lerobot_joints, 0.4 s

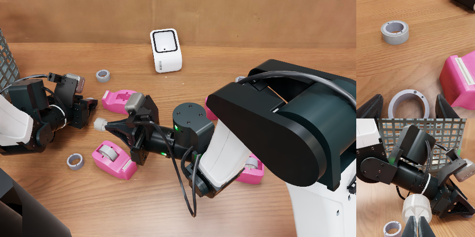R joints 40 120 37 79 -34 -1, 291 116 121, 27 96 -1, 96 -27 -1, 3. L joints 7 118 39 49 23 13, 451 234 26, 84 -31 -44, -33 -94 1, 46. Camera -22 -31 545, 63 1 -78, 2 -100 0
{"right_j1.pos": 39.9, "right_j2.pos": 120.2, "right_j3.pos": 37.4, "right_j4.pos": 79.4, "right_j5.pos": -34.5, "right_j6.pos": -0.6, "right_grip.pos": 3, "left_j1.pos": 7.4, "left_j2.pos": 117.8, "left_j3.pos": 38.8, "left_j4.pos": 48.7, "left_j5.pos": 23.3, "left_j6.pos": 12.6, "left_grip.pos": 44}

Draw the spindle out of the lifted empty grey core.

{"right_j1.pos": 39.9, "right_j2.pos": 120.2, "right_j3.pos": 37.4, "right_j4.pos": 79.4, "right_j5.pos": -34.5, "right_j6.pos": -0.6, "right_grip.pos": 0, "left_j1.pos": 7.5, "left_j2.pos": 116.3, "left_j3.pos": 39.4, "left_j4.pos": 46.9, "left_j5.pos": 23.3, "left_j6.pos": 12.7, "left_grip.pos": 44}
